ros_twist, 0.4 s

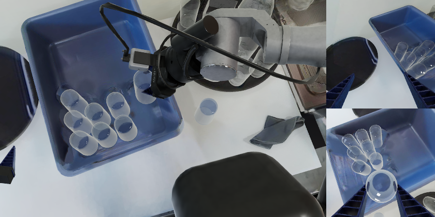R 412 30 242, 19 57 -80, 95 -32 -1, 52. L 339 422 268, 77 -29 -58, -36 -93 -2, 103. Camera 130 58 1013, 25 -7 -97, -26 -97 0

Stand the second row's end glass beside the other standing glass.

right_twist: {linear: {x: -0.023, y: -0.022, z: 0.007}, angular: {x: 0.00, y: 0.00, z: 0.00}}
right_gripper: {position: 0.043}
left_twist: {linear: {x: 0.000, y: 0.000, z: 0.000}, angular: {x: 0.00, y: 0.00, z: 0.00}}
left_gripper: {position: 0.103}
